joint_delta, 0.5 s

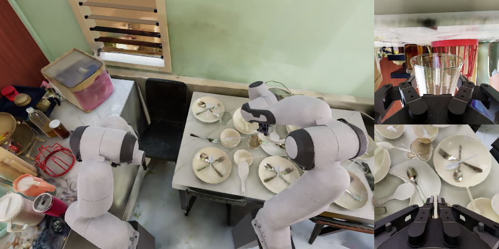R joints 11 3 -10 -131 -20 113 101, 435 -447 135, -31 -33 -89, -73 69 0, 6. L joints -32 28 24 -143 91 105 -34, 440 574 74, 25 97 -7, -97 25 1, 68. Camera -172 43 1152, 57 -4 -82, -9 -100 -1

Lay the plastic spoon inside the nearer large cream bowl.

R463567492552589629391495 L509643498563499455424460
